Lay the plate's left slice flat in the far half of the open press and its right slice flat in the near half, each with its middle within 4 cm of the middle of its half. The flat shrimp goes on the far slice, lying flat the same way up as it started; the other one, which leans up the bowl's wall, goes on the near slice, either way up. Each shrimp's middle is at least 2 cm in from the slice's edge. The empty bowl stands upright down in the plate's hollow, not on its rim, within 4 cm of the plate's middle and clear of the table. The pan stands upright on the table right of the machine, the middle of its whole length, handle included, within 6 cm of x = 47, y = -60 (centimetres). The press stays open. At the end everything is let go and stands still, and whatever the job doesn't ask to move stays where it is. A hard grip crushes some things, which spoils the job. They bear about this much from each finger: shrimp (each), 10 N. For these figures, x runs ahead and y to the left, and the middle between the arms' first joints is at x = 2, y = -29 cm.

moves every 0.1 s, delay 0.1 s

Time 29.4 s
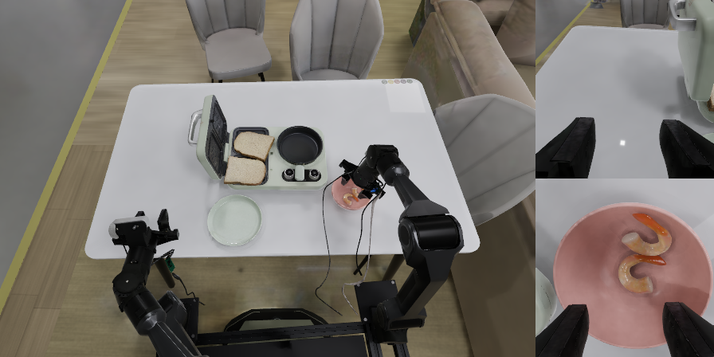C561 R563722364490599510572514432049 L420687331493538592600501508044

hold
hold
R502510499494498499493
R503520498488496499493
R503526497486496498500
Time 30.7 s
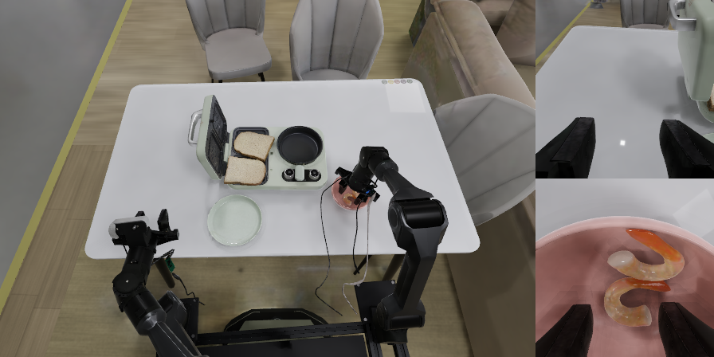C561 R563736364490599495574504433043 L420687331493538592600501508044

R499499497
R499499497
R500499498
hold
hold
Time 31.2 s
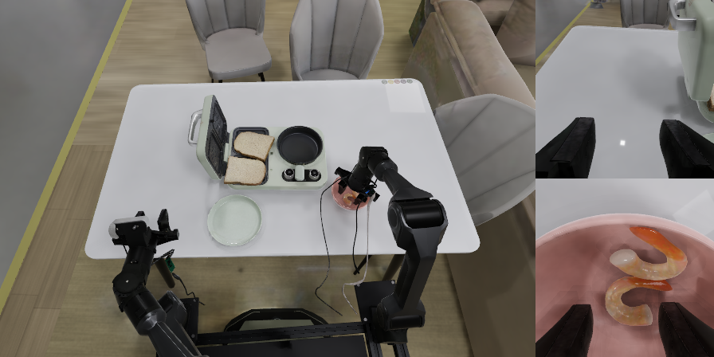C561 R563736364490599495575504434043 L420687331493538592600501508044

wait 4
R500502498
R500504497
R499506497
R499507499
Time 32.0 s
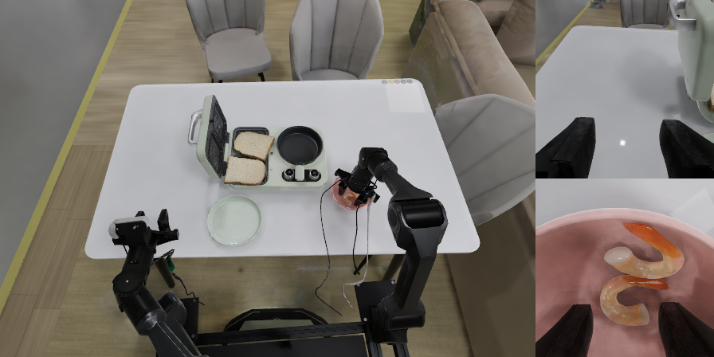C561 R563736363491599493575503434043 L420687331493538592600501508044

R499505501
R500502503
R499502503
R497503504
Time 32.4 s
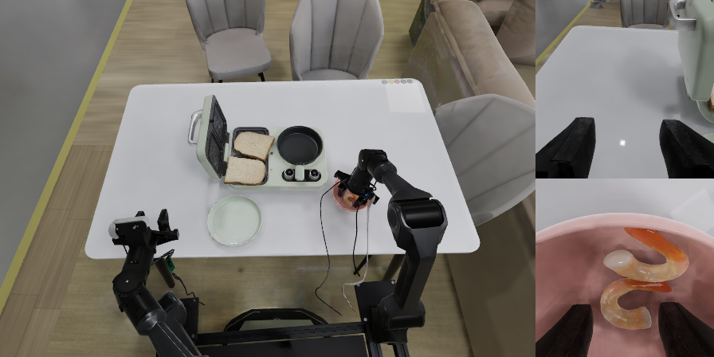C561 R563737362491599494575503434043 L420687331493538592600501508044

R496503506
R496504506
R497505506
R498505506
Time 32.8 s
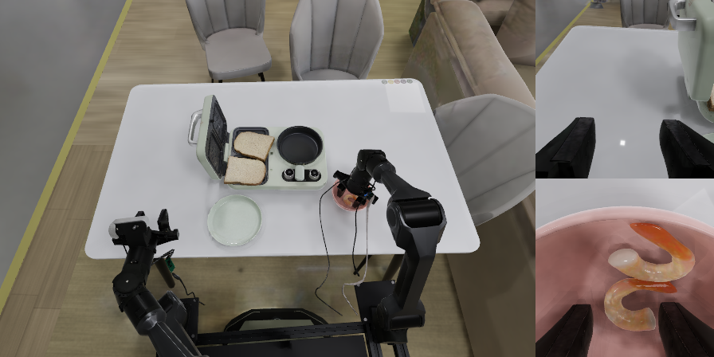C561 R562738362491599493576503435043 L420687331493538592600501508044

R498505505501501501493
R499505504501501500493
R498504504
R498503504
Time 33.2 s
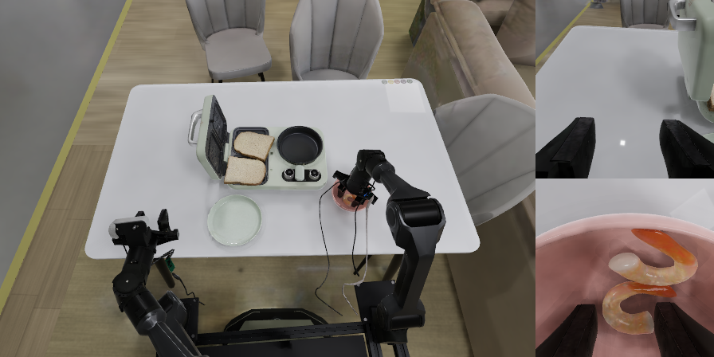C561 R562739362491599493576502435036 L420687331493538592600501508044

R499503504
R499503504
R499503503
R499502503
R500502502
hold
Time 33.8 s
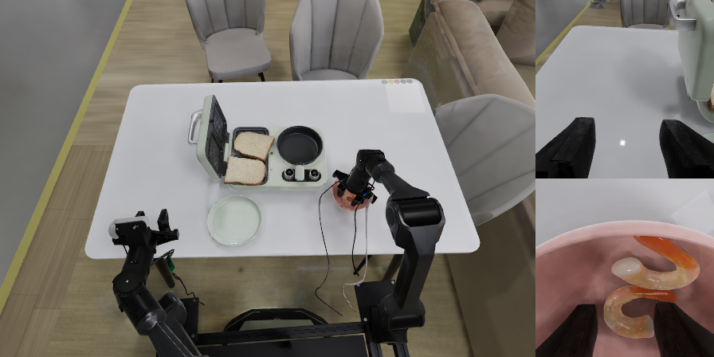C561 R562739363491599494576503435036 L420687331493538592600501508044

R500501500500501501493
R500501500500501500493
hold
hold
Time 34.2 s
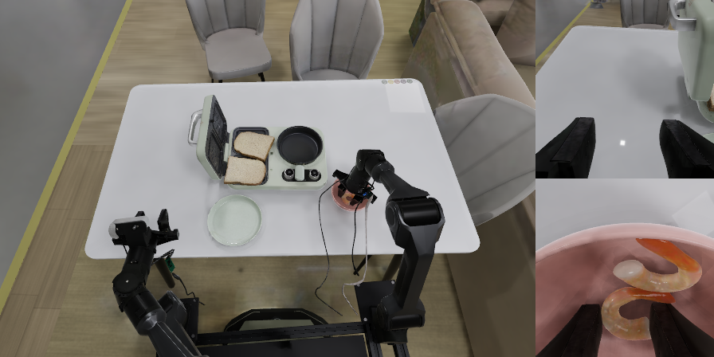C561 R562739364491599495575503434030 L420687331493538592600501508044

hold
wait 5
R500500499500500500504
hold
hold
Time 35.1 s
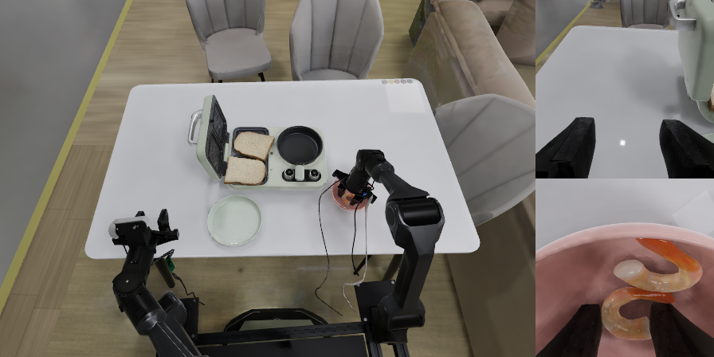C561 R562739364491599495575503434031 L420687331493538592600501508044

hold
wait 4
R500501499499500500495
R500500499499500500495
hold
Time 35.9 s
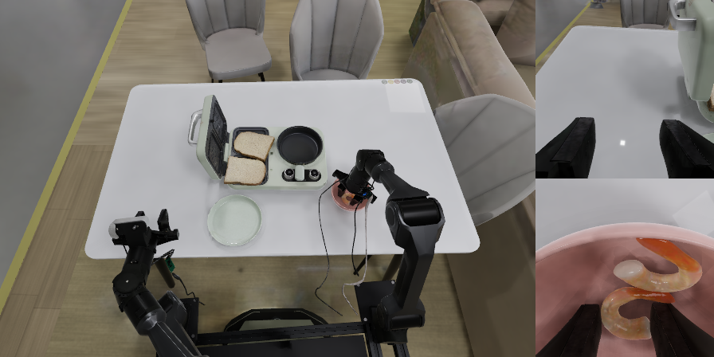C561 R562739364491599495575503434030 L420687331493538592600501508044

hold
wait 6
R500500501500500500504
hold
hold
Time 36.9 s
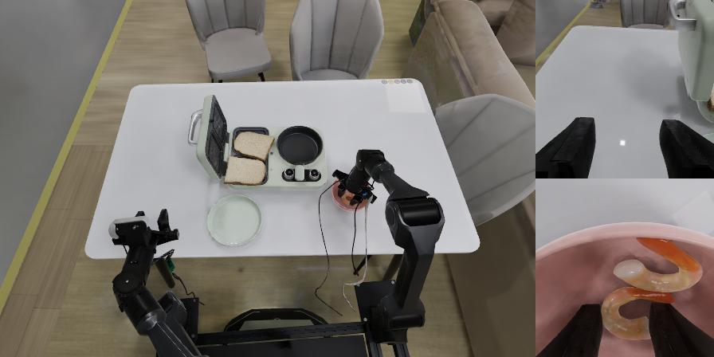C561 R562739364491599495575504434031 L420687331493538592600501508044

hold
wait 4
R500500500500499500495
R500500500500499500495
hold
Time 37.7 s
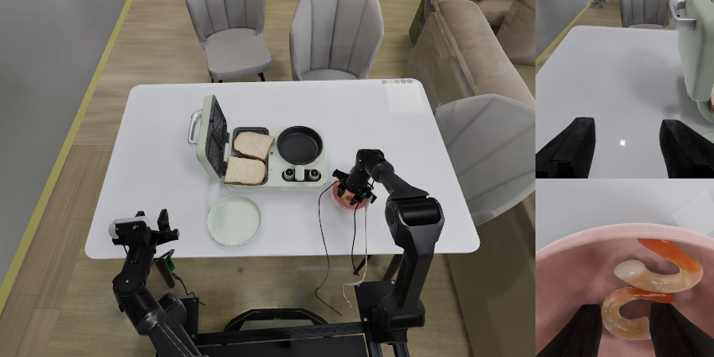C561 R562739364491599495575503434030 L420687331493538592600501508044

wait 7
R501490500501500501500
R501479501
R501464501507501501500
R502450502513502501500
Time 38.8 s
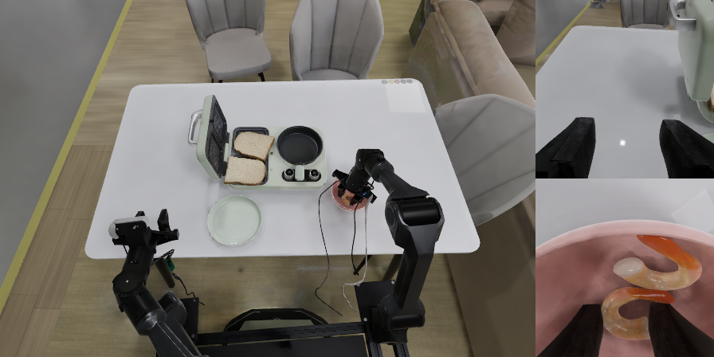C561 R562738364491599494576503435029 L420687331493538592600501508044

R502448503516502501500
R502455502515502501500
R502472502510502501500
R502484504506502500500
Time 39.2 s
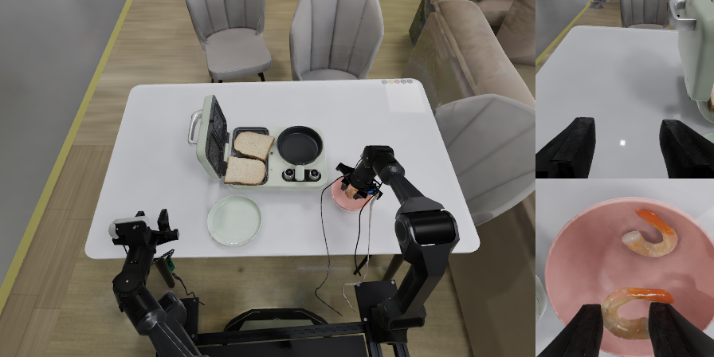C561 R562724363490599506576512435029 L420687331493538592600501508044

R502491506505502500500
R502492506504502500500
R502492506504501500500
R502492506504501500500
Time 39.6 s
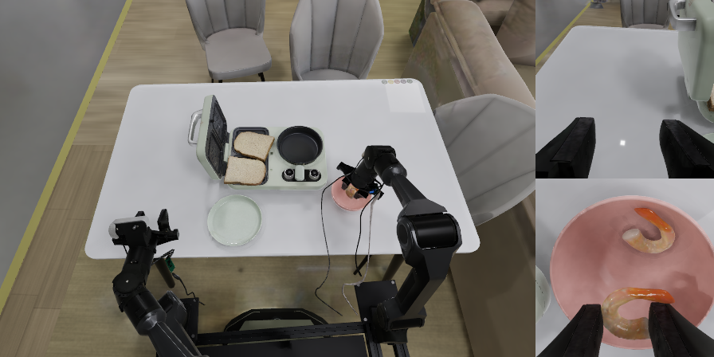C561 R562723363490599507575512435029 L420687331493538592600501508044

R502493505504501500500
R502495505504501500500
R502497504
R501499501
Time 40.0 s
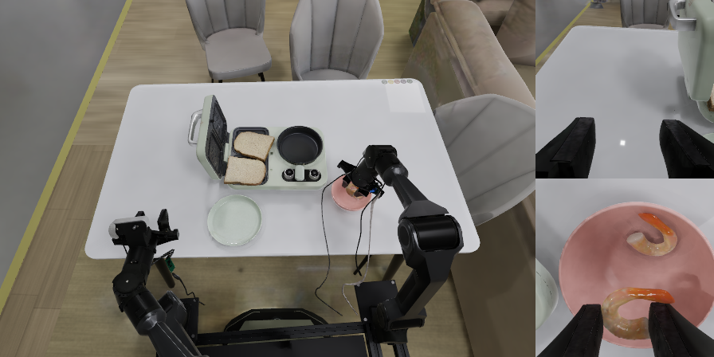C561 R562721364490599510575515435029 L420687331493538592600501508044

hold
hold
hold
hold
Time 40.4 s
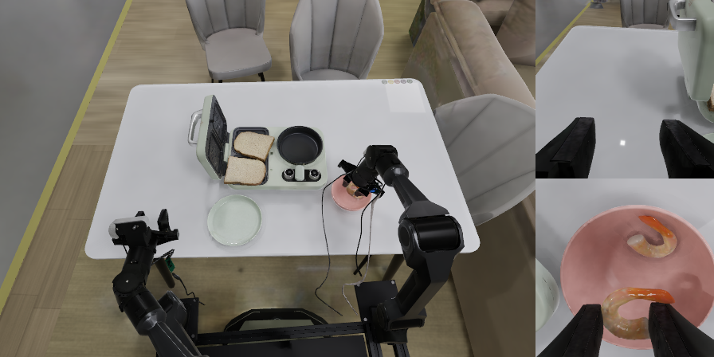C561 R562721364490599511574515435029 L420687331493538592600501508044

hold
R487493508504493498500
R475485515508486497500
R456475527515475494500
R443470534519468493500
R437470538521464492500
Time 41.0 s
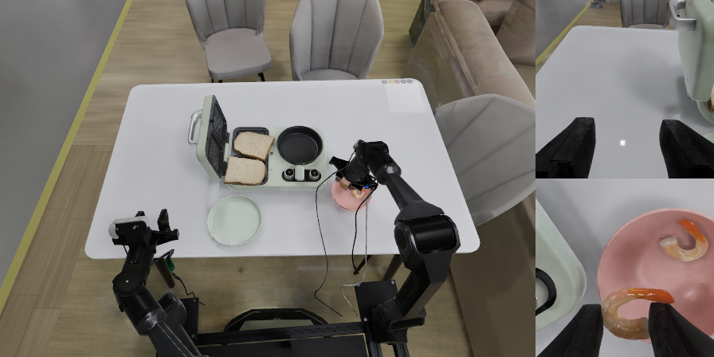C561 R554716369491598519584517449029 L420687331493538592600501508044

R435472539522463491500
R434475539523463491500
R433476539524463491500
R432478540524463491500
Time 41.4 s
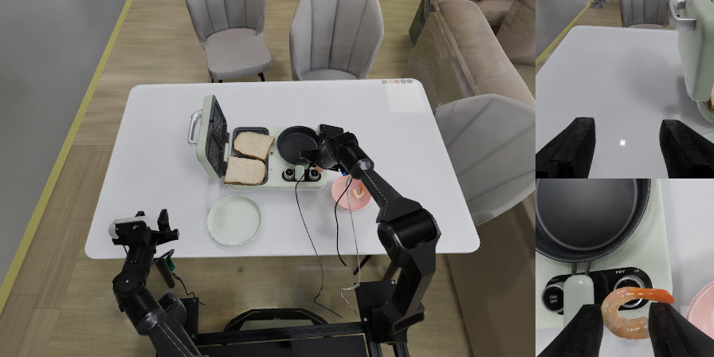C561 R533709381488593536598516492029 L420687331493538592600501508044

R431479540525462492500
R430481540526463492500
R428481539527463493500
R431482537527466494500
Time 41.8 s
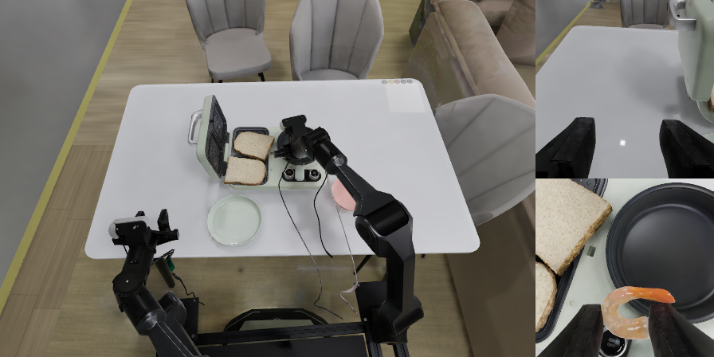C561 R512707393479585548594503534029 L420687331493538592600501508044

R435483534526468495500
R444485529522475498500
R452486525519480500500
R465487521514488503500
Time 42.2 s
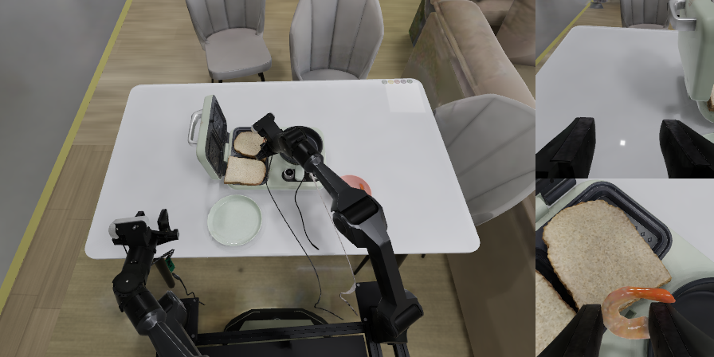C561 R494712402469578554576486563029 L420687331493538592600501508044

R474487518511494505500
R482483513509497506500
R487479509508498506500
R488474506509498506500
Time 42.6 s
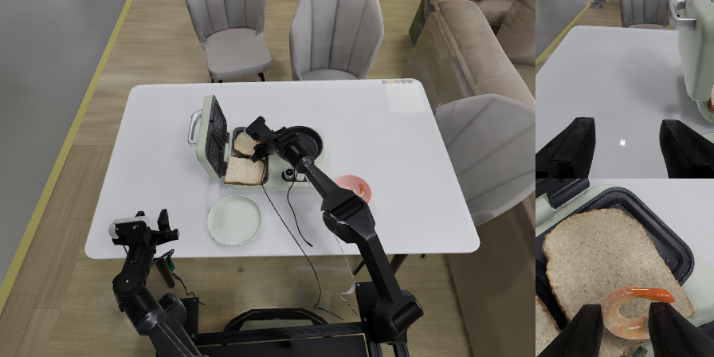C561 R489719406467578554571483568029 L420687331493538592600501508044

R489471507509499507500
R489470506509499507510
R490469505508499507510
R490468504508499506506
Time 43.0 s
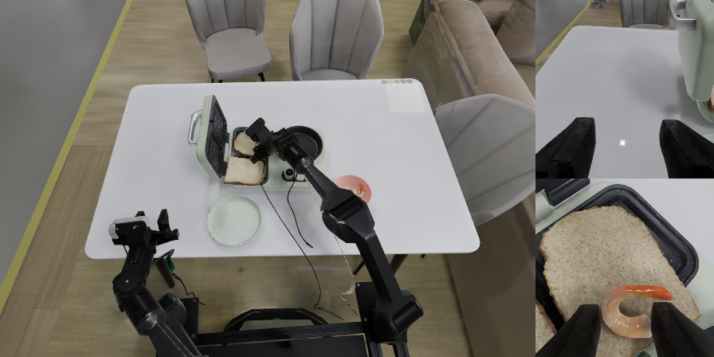C561 R489720407467577554571483568035 L420687331493538592600501508043

R491466504508499506500
R492463502508499506500
R493460500508499506500
R497456495508499506500
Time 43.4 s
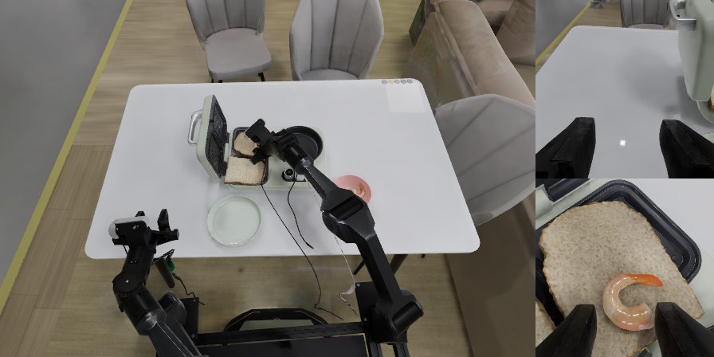C561 R489721406467578554571483568038 L420687331493538592600501508043

R500452491509499507500
R504454485509499507500
R506456481509499506500
R502461488508499506500
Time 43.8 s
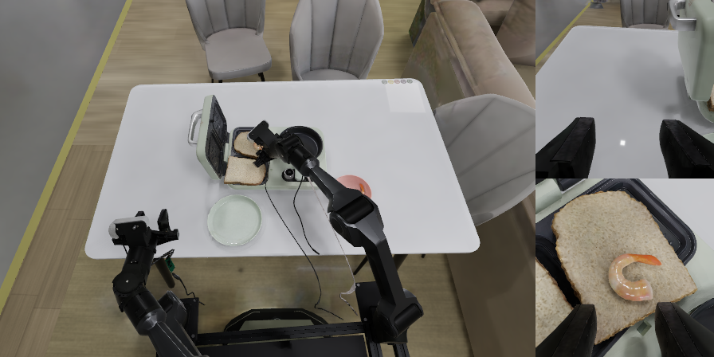C561 R493718400467578553571483569038 L420687331493538592600501508043

R496464497508499507500
R492468503509499506500
R491470505508499506500
R491470505508499506500
